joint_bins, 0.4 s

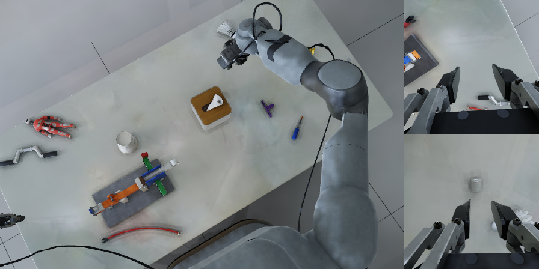R joints 5 50 -71 46 0 2 -42, 639 -380 76, 31 -1 -95, 93 21 30, 30. L joints -50 -40 139 -69 88 -27 -43, 443 476 189, 1 -24 -97, 46 86 -21, 44. Camera 143 0 1365, 21 -12 -97, -48 -88 0

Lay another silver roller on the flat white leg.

127 129 128 125 128 129 128 78 128 128 128 128 128 128 128 113
